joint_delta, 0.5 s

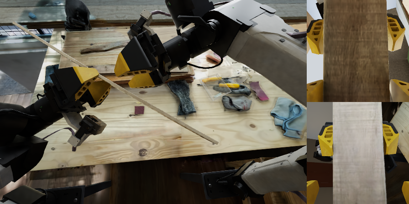R joints 30 99 95 -53 -71 20, 248 17 326, -33 91 -26, 33 -15 -93, 93. L joints -25 65 24 59 40 93, 251 78 318, 39 -89 24, 33 -11 -94, 70. Camera 65 -11 577, 43 -7 -90, -9 -100 4

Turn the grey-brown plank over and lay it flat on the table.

R511512512492498491501 L500500500500500500482
